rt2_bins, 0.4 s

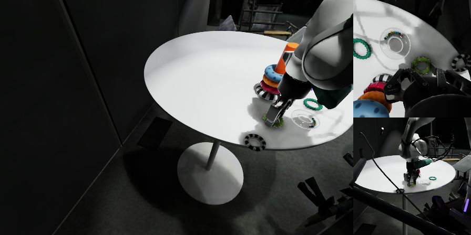R 476 80 9, 0 0 -100, -25 97 0, 61. Camera 265 536 423, 62 -29 -73, -42 -91 1

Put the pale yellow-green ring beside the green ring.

0 129 107 161 128 128 129 139
